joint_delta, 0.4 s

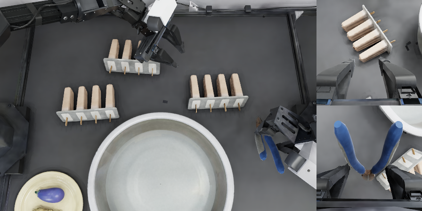R joints 12 -40 60 -7 47 -45, -24 -250 137, 1 41 -91, 50 79 36, 59. L joints 36 25 2 -62 53 97, 192 -43 142, -36 -71 -61, -90 44 2, 39. Camera -149 3 795, 30 1 -95, 0 -100 -1

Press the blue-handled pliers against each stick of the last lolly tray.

R694613446352563618459 L507497495494501501501
